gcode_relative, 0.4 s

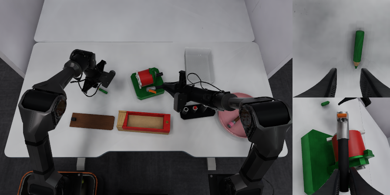R 389 -84 111, 46 80 -38, 61 2 79, 11. L 438 221 47, 9 1 -100, -88 46 -8, 28. Camera -4 -4 876, 41 0 -91, 0 -100 0

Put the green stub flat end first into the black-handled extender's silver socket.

T1 G91 G1 X0.0 Y0.0 Z0.0 A0.0 B0.0 C0.0 S0.0
T2 G91 G1 X-4.1 Y-2.2 Z-0.6 A-0.5 B2.3 C-0.8 S29.5
